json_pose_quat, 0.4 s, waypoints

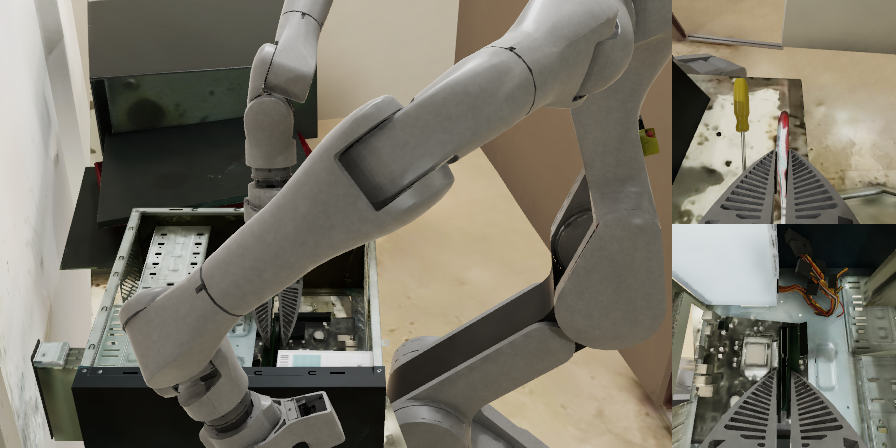R 249 138 63, -6 32 -95, 99 16 -1, 14. L 114 477 45, -42 -3 -91, -36 93 13, 13. Base. Camera -7 1151 978, 13 -82 -56, -99 -16 0
{"right": {"position": [0.249, 0.138, 0.063], "rotation": [0.129, -0.639, -0.751, -0.103], "gripper": 0.014}, "left": {"position": [0.114, 0.477, 0.045], "rotation": [0.213, 0.191, -0.958, -0.025], "gripper": 0.013}, "base": [0.000, 0.000, 0.000]}

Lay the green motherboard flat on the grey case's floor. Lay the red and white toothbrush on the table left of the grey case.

{"right": {"position": [0.249, 0.138, 0.044], "gripper": 0.027}, "left": {"position": [0.112, 0.479, 0.027], "rotation": [0.215, 0.191, -0.957, -0.028], "gripper": 0.025}}
